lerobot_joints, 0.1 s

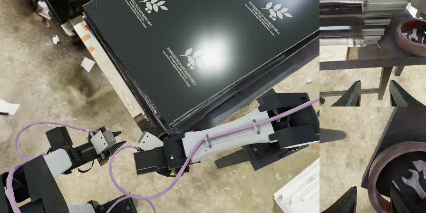R joints 79 114 76 -46 8 42, 99 62 35, 16 7 -98, 58 -81 3, 35. L joints 4 97 24 -12 67 83, 208 171 45, 11 -91 -40, -99 -12 2, 30. Camera 25 106 814, 29 -12 -95, -39 -92 0
{"right_j1.pos": 78.6, "right_j2.pos": 114.5, "right_j3.pos": 76.1, "right_j4.pos": -45.5, "right_j5.pos": 8.1, "right_j6.pos": 42.5, "right_grip.pos": 39, "left_j1.pos": 4.2, "left_j2.pos": 96.8, "left_j3.pos": 24.4, "left_j4.pos": -11.7, "left_j5.pos": 66.7, "left_j6.pos": 82.7, "left_grip.pos": 34}

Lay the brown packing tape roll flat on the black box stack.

{"right_j1.pos": 78.2, "right_j2.pos": 115.6, "right_j3.pos": 75.1, "right_j4.pos": -41.7, "right_j5.pos": 7.9, "right_j6.pos": 42.1, "right_grip.pos": 38, "left_j1.pos": 4.2, "left_j2.pos": 96.7, "left_j3.pos": 24.4, "left_j4.pos": -11.7, "left_j5.pos": 66.7, "left_j6.pos": 82.7, "left_grip.pos": 33}
